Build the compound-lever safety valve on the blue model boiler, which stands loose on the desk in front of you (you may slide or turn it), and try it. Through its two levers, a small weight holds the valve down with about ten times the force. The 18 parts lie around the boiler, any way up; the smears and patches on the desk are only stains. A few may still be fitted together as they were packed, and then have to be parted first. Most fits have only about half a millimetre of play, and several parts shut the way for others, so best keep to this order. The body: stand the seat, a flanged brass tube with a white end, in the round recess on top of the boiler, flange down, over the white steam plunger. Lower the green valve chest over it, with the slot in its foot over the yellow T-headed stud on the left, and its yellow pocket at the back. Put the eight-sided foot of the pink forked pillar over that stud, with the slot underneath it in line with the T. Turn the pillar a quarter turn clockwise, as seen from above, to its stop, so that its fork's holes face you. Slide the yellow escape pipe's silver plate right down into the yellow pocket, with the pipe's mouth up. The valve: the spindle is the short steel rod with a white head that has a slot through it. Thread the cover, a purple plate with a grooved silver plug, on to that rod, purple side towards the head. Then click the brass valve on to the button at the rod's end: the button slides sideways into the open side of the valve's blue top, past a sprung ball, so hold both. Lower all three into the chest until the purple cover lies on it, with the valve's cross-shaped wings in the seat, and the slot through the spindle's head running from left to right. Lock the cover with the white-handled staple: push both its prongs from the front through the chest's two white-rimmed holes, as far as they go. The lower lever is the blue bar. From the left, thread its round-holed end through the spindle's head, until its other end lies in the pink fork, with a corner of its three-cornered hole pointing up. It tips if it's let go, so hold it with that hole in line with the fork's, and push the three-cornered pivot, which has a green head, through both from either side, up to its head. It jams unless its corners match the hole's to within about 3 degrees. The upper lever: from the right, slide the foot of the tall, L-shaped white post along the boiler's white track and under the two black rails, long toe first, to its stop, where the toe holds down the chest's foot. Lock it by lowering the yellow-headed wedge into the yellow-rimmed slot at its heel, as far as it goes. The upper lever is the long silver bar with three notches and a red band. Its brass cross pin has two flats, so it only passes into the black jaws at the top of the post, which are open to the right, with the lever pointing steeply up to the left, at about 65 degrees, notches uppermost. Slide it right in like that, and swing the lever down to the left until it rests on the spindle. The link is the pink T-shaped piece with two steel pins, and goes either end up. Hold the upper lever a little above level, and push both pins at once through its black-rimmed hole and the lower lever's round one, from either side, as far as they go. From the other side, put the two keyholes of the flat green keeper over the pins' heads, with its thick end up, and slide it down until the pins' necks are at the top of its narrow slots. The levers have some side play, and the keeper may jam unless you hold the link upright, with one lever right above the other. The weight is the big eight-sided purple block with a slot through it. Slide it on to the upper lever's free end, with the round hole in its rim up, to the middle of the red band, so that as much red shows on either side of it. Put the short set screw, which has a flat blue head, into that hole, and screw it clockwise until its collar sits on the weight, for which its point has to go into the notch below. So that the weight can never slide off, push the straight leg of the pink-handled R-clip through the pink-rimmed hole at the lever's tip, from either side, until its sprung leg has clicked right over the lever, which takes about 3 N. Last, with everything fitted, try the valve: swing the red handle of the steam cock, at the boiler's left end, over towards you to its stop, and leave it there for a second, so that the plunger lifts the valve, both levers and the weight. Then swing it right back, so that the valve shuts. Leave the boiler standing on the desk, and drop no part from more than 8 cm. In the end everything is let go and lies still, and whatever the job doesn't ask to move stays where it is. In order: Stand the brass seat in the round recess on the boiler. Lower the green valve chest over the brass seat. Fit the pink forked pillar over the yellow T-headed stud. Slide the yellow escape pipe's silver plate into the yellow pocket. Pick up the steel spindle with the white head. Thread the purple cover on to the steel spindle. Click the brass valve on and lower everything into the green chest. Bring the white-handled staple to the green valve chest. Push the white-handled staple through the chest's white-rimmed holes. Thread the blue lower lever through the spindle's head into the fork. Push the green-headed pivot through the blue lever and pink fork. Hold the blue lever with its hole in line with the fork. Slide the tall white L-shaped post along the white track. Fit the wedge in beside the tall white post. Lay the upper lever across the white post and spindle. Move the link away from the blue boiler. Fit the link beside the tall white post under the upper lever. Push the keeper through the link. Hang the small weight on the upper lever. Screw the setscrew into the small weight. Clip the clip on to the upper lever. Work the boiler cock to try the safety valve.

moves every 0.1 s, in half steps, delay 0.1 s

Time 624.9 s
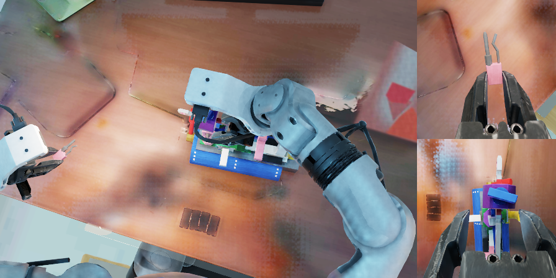C577 R504696302451586513526500597053e547645259 L438719292561572532550496414016e418656246

R502490510 L573464510459462445490
R502490510 L573462508456466443490
R500490510506500499500 L576462505454474440490
R500490508 L580460505453480438490
